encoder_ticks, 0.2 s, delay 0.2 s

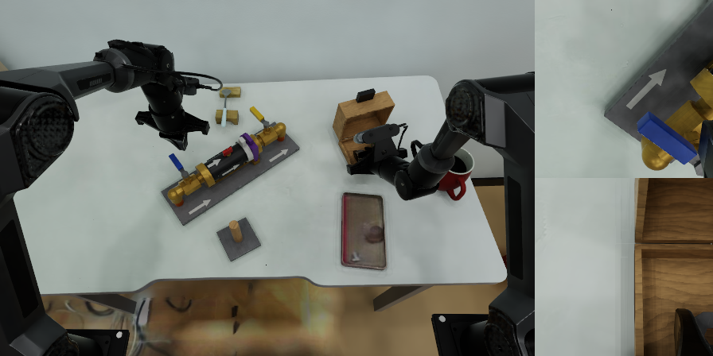R joints 4 145 -53 -9 -49 -4, 444 -229 18, 73 22 -65, 29 -96 0, 25. L joints -14 125 -89 0 56 -1, 405 191 148, 0 0 -100, -24 -97 0, 0. Camera -10 0 728, 48 2 -87, -3 -100 -3
2099,3696,1450,1946,1490,1999,25,1890,3471,1039,2044,2683,2037,0

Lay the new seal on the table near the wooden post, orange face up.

2098,3658,1475,1947,1511,2000,22,1890,3471,1039,2044,2683,2037,30
